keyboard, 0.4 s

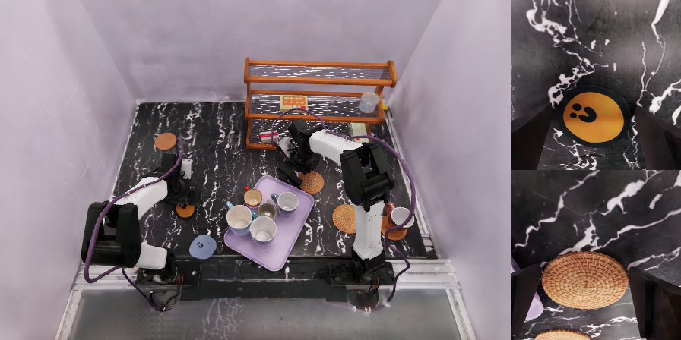R 154 926 539, -14 98 12, 63 -1 78, 89. L -281 925 437, 4 93 36, 99 0 -11, 89. Camera 942, -2 85 52, 100 3 0

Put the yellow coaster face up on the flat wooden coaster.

L> r2 x8
